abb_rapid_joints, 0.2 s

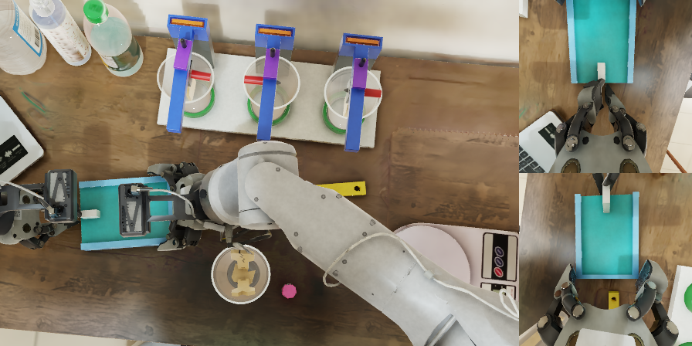R joints -42 -82 16 -71 -58 -40 37, 311 163 25, -13 66 -74, 98 20 0, 111. L joints 69 -16 -35 -98 65 -39 -1, 279 292 30, 12 -57 -81, -98 -21 0, 0. Camera 227 -1 1007, 16 2 -99, 14 -99 0
T_ROB_R: MoveAbsJ [-42.3,-81.9,16.3,-71.0,-58.1,-40.0,36.9], vmax, fine, tool0;
T_ROB_R: g_MoveTo 111.4;
T_ROB_L: MoveAbsJ [68.8,-15.6,-34.7,-97.8,64.7,-38.5,-0.7], vmax, fine, tool0;
T_ROB_L: g_MoveTo 0.0;

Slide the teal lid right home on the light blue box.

T_ROB_R: MoveAbsJ [-42.4,-81.9,16.2,-70.9,-58.2,-39.9,36.9], vmax, fine, tool0;
T_ROB_R: g_MoveTo 70.1;
T_ROB_L: MoveAbsJ [68.8,-15.3,-34.8,-97.1,65.8,-39.1,2.7], vmax, fine, tool0;
